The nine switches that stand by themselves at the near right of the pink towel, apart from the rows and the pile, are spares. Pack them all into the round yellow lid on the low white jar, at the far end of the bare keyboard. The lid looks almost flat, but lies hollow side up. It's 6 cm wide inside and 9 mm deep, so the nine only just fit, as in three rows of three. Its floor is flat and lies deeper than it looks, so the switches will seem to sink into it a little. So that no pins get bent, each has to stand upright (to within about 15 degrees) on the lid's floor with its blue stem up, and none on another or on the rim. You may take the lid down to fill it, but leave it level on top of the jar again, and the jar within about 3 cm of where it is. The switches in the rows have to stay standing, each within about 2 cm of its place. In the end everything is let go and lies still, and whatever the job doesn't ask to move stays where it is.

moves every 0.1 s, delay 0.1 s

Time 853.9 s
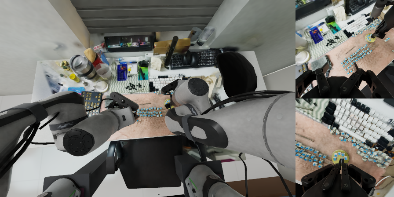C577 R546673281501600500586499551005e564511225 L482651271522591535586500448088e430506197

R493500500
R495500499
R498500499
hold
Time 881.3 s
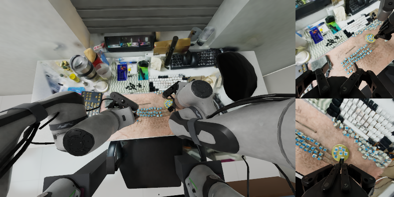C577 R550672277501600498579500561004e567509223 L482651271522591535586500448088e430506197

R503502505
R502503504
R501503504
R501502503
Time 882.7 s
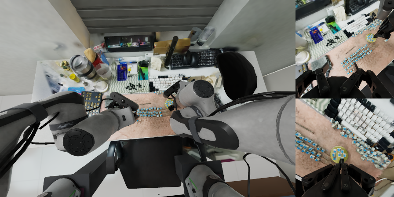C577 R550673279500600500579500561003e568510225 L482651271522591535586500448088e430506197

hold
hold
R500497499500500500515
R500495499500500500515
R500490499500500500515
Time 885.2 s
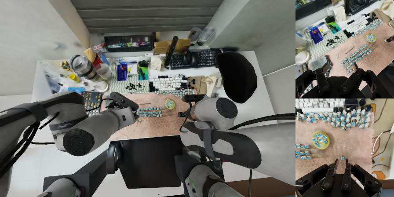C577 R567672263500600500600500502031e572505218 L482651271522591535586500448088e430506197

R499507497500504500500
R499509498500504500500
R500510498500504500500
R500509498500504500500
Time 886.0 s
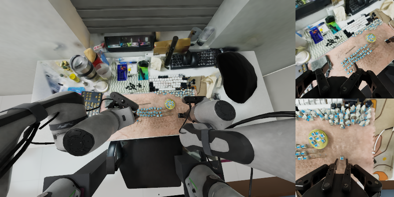C577 R567674262500600500600500501031e572507221 L482651271522591535586500448088e430506197

R499502501499503500500
R499502501
R499502500
R499501500
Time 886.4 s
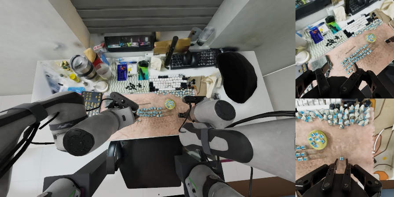C577 R567675262500600500600500499031e572507221 L482651271522591535586500448088e430506197

hold
hold
hold
hold
hold
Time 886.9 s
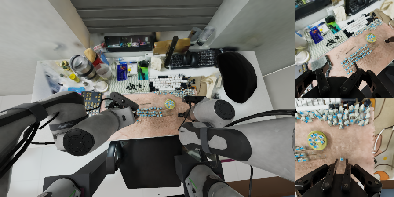C577 R567675262500600500600500499031e572507222 L482651271522591535586500448088e430506197

hold
hold
hold
hold
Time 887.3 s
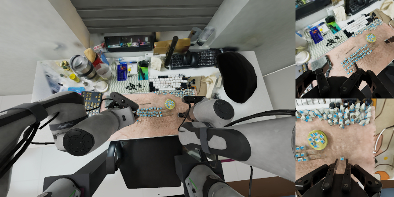C577 R566675262500600499600500499031e572507222 L482651271522591535586500448088e430506197

R501499500501500500470
R501499500501500500470
R501499500501500500473
R501499500501500500484
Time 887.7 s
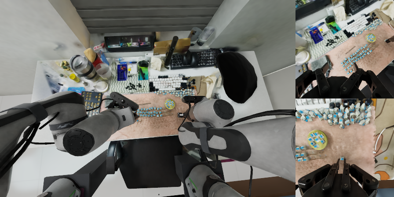C577 R566675262500600499600500499007e572507222 L482651271522591535586500448088e430506197

R501499500501500500494
hold
hold
hold
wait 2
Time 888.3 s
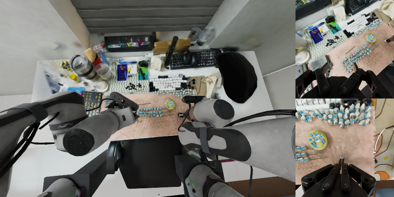C577 R566675262500600500600500499005e572507222 L482651271522591535586500448088e430506197

hold
hold
R500492500
R500484500
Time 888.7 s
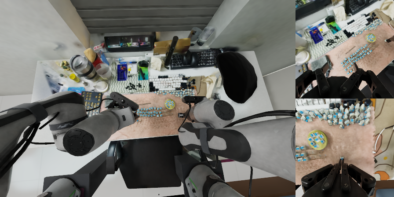C577 R566675262500600500600500499005e572507221 L482651271522591535586500448088e430506197

R496477503499495500496
R492473503499490500496
R482477508498483500496
R475484513498477500496
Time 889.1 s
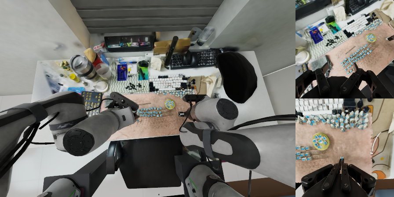C577 R565669264500600502600500504005e572504216 L482651271522591535586500448088e430506197

R471490516498475500496
R472495520497475499496
R478499516497480499496
R481501515497482499496
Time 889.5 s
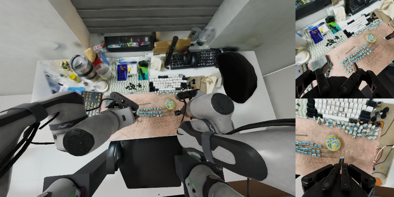C577 R557666269499600502597500525005e571503213 L482651271522591535586500448088e430506197

R483503513497483499496
R484504512497484499496
R485505511497486499496
R488506509497489499496
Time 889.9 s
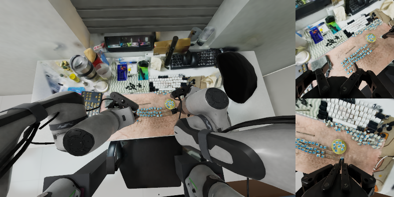C577 R552665272499600502593500537005e570503214 L482651271522591535586500448088e430506197

R490508507497490498496
R491510507497492498496
R491511507497492498496
R492511507496493498496
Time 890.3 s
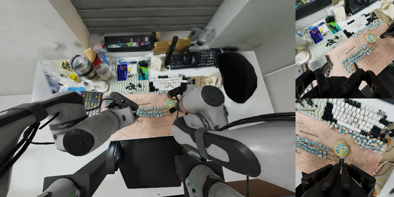C577 R550665274499600502591500542005e569504215 L482651271522591535586500448088e430506197

R493511507496493499496
R495509505497494499496
R496508504497495499496
R498507502497496499496
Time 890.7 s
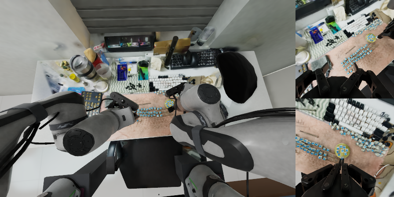C577 R549666275499600502590500544005e568505216 L482651271522591535586500448088e430506197

R498506502497496499496
R498506502497496499496
R498506502497496499496
R498505503498497499496
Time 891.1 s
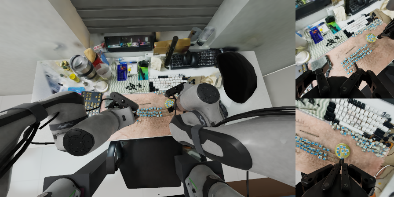C577 R548667275499600500589500545005e568505217 L482651271522591535586500448088e430506197

R499504502
R500503501
hold
hold
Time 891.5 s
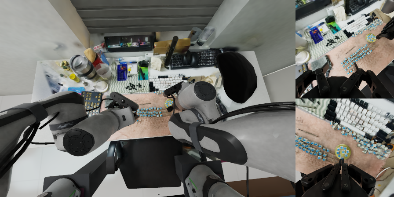C577 R548668275500600499588500547005e567506219 L482651271522591535586500448088e430506197

hold
hold
hold
hold
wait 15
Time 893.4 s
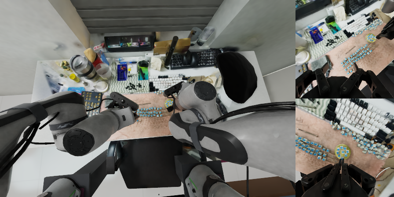C577 R548668275500600499588500547005e568506219 L482651271522591535586500448088e430506197

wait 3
R501501500500497500496
R501502499500494500496
R502504499500494500496
R502506500500495500496
R501508501500496500496
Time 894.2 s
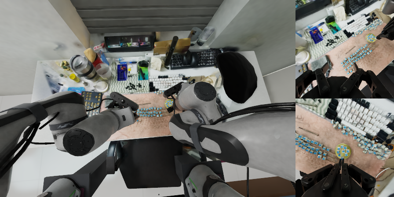C577 R548668274500600499587500550005e568506219 L482651271522591535586500448088e430506197

R501511502
R500513502
R500515503
R500515504
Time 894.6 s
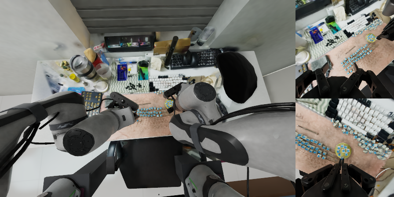C577 R549669274501600498586500550005e568506219 L482651271522591535586500448088e430506197

R500515505
R500513504
R501511503
R501509504
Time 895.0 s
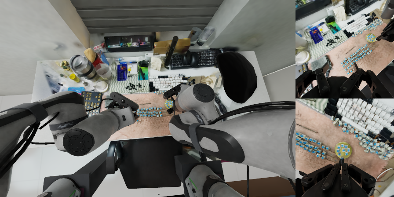C577 R549671273501600498586501550005e567507220 L482651271522591535586500448088e430506197

R501508504
R501510505
R501512505
R501512505
R501511504
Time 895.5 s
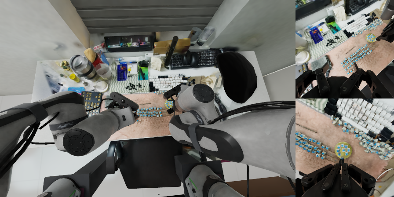C577 R549671273501600498586501550005e567507221 L482651271522591535586500448088e430506197

R501510505
R501510505
R501510505
R501510505
R501510503
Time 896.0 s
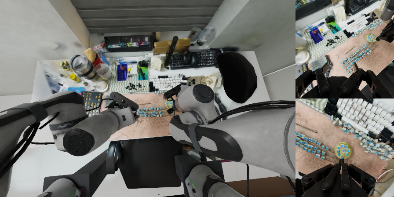C577 R549671273500600499586501551005e567508221 L482651271522591535586500448088e430506197

R501510503
R501510503
R501500501500500500496
R500490499
R500485499
R500480499
R500484500
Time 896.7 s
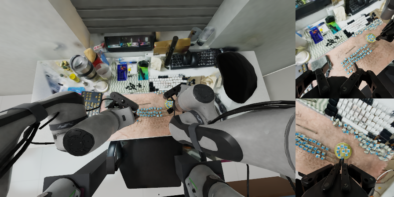C577 R549670274500600499586500551005e567507220 L482651271522591535586500448088e430506197

R500488501
R500494502499499500496
R500496502
R500497501
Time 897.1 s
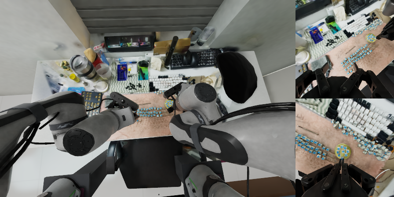C577 R549669275500600500586500551005e568506219 L482651271522591535586500448088e430506197

R499497501
R499497501
R499497501
R499497501
R499497501
R499497501
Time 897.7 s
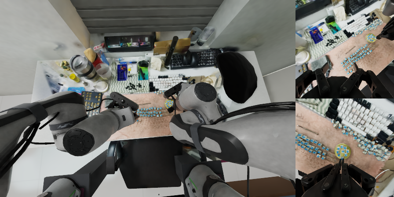C577 R549669275500600499585500552005e568506219 L482651271522591535586500448088e430506197

R499497501
R500498500
R500498499
hold
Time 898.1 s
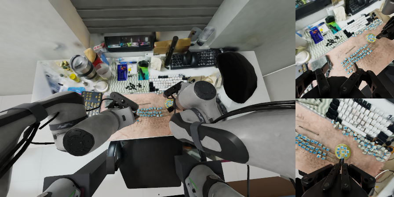C577 R549668275500600499585500552005e568506219 L482651271522591535586500448088e430506197

hold
hold
hold
hold
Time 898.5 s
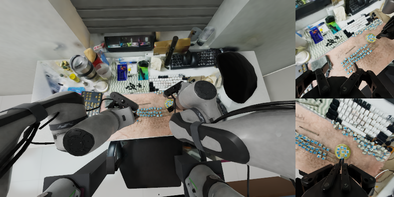C577 R548668275500600499585501552005e568506219 L482651271522591535586500448088e430506197

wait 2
R500503499
R500506499
R500509500
R499511501
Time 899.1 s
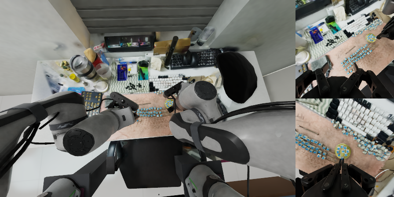C577 R549668275500600498586501552005e568506219 L482651271522591535586500448088e430506197

R499513502
R499515503
R499515503
R498515505
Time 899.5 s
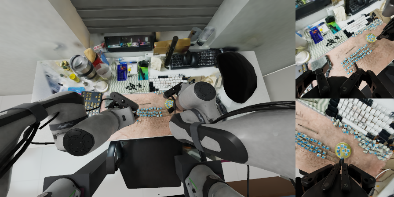C577 R549669273500600497586501552005e568507220 L482651271522591535586500448088e430506197

R499513505
R500511504
R500509504
R500509505
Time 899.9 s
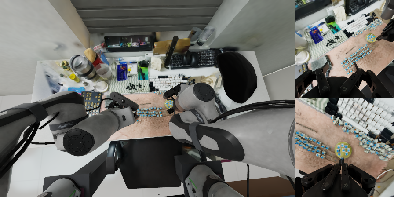C577 R549671273500600497586501552005e568507221 L482651271522591535586500448088e430506197

R499510505
R499512505
R500512505
R500512505
R499510505
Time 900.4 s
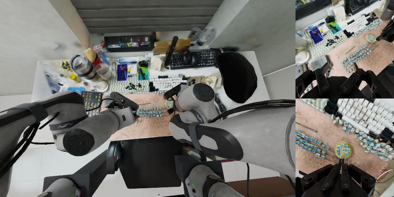C577 R549671273500600497586501552005e567508221 L482651271522591535586500448088e430506197

R500510505
R500510505
R500510505
R500510504
R500510503
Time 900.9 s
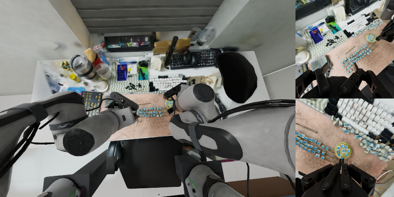C577 R549671273500600498586501552005e567508222 L482651271522591535586500448088e430506197

R500510503
R501509502
R501505503
R500501504
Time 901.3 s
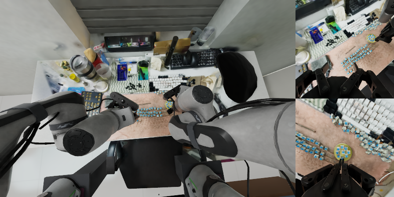C577 R549673273500600499586501552005e567509223 L482651271522591535586500448088e430506197

R500501503
R500501502
hold
hold
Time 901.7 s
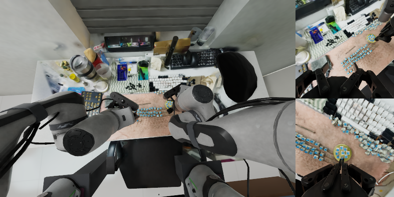C577 R549674274500600499586501552005e567509223 L482651271522591535586500448088e430506197

hold
R500498498500500499514
R500495496500500499514
R500490496500500499514
R500484495
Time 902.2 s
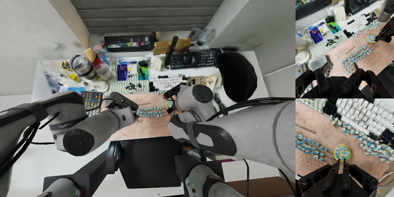C577 R549674274500600499586500552019e567509223 L482651271522591535586500448088e430506197

R500480496
R500475496
R502463495 L509501500501501500500
R504453493 L517502499502502499500
